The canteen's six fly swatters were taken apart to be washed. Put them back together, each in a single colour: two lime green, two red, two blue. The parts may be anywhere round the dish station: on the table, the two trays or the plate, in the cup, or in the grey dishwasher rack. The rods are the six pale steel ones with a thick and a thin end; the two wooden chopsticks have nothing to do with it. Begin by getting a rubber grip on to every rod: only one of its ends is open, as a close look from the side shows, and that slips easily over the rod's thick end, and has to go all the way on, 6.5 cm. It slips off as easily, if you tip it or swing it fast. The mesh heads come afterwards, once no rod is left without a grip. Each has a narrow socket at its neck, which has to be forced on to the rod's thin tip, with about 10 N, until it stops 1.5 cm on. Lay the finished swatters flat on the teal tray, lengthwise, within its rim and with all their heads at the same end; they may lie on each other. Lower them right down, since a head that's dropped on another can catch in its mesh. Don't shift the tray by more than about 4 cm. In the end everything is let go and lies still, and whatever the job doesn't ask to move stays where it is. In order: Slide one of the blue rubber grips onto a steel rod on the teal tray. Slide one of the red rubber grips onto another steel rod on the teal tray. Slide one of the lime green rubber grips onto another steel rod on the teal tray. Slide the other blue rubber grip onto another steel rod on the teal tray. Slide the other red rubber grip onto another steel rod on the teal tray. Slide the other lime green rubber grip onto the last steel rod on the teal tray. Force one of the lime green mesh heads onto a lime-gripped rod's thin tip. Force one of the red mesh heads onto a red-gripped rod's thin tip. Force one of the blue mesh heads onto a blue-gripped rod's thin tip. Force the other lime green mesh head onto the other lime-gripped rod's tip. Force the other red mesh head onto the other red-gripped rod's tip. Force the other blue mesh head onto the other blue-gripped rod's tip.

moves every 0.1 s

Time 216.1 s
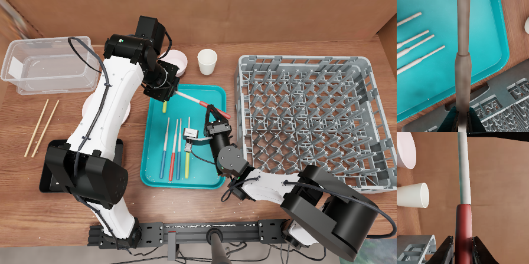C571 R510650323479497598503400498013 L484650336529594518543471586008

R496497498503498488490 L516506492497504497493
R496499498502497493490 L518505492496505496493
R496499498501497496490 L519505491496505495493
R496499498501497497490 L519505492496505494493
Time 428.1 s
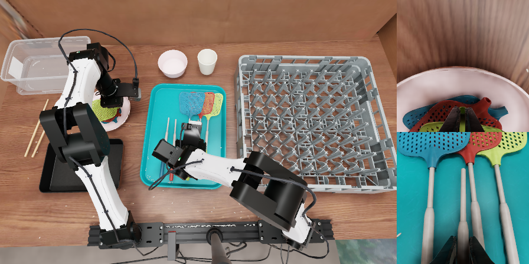C571 R499693314514573567599496484009 L428688344502600498513498401006

R502436512501497529492 L524446506521509493495
R506442511501496529492 L533450506524511491495
R507449508499495528492 L542461503523512489495
R508452506498495527492 L548470500521513488495
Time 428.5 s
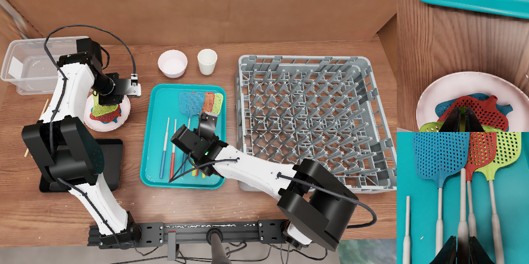C571 R503683315492578562596523484009 L435677346510597520506520402006

R506451506499495528492 L555473499521515488495
R505449506500494529492 L557471499521515488495
R505449505500494529492 L557470499521515487495
R505449505500494529492 L556470499522514487495
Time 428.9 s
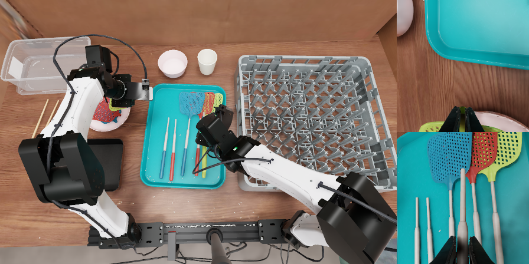C571 R507676315469577556587547484009 L449673347524589538497540408006

R505449504500494530492 L556471497522514487495
R505448504500494530492 L556471495521515487495
R506448503500494530492 L556471494520515487495
R505447502501494530492 L555471494520514488495
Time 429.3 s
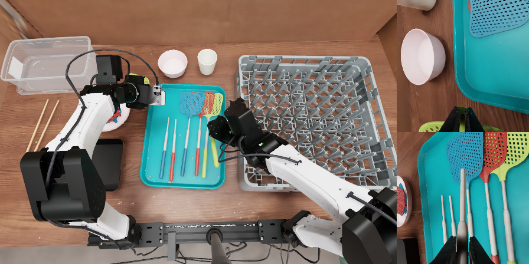C571 R512669316448569550572567482009 L464668348540575553491560421006

R505448501500494530492 L555472492520514487495
R505449500500494530492 L555472491519514487495
R505450501500494531492 L554473490518513487495
R505451500500494530492 L553473489518513487495
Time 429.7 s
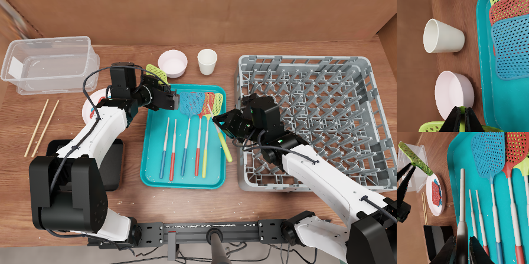C571 R515662318429553545550584480009 L479663349555557561489577438006

R504453500499494530492 L551473488518513486495
R503456500499494528492 L548474486516513487495
R501464499499495521492 L535480486510510490495
R500473499497495518492 L531483484509509491495
